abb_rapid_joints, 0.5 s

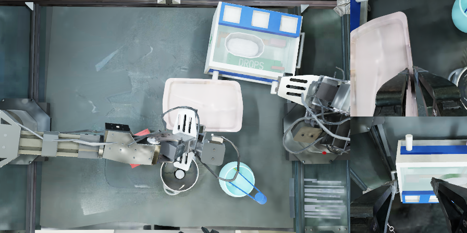R joints -21 -37 38 -15 85 -100, 121 -317 217, 27 -5 -96, 15 99 -1, 49. L joints -5 20 -1 23 37 -10, 2 -95 154, 18 -60 -78, -96 9 -28, 3. Camera 1 -1 861, 6 -3 -100, 0 -100 3
T_ROB_R: MoveAbsJ [-20.7,-36.6,37.9,-15.0,85.1,-99.6], vmax, fine, tool0;
T_ROB_R: g_MoveTo 49.4;
T_ROB_L: MoveAbsJ [-5.1,19.7,-1.2,23.3,36.5,-9.7], vmax, fine, tool0;
T_ROB_L: g_MoveTo 3.4;

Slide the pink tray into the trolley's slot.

T_ROB_R: MoveAbsJ [-20.7,-36.5,37.9,-15.0,85.1,-99.3], vmax, fine, tool0;
T_ROB_R: g_MoveTo 50.2;
T_ROB_L: MoveAbsJ [-6.1,34.0,-24.2,18.4,41.3,-4.4], vmax, fine, tool0;
T_ROB_L: g_MoveTo 0.0;
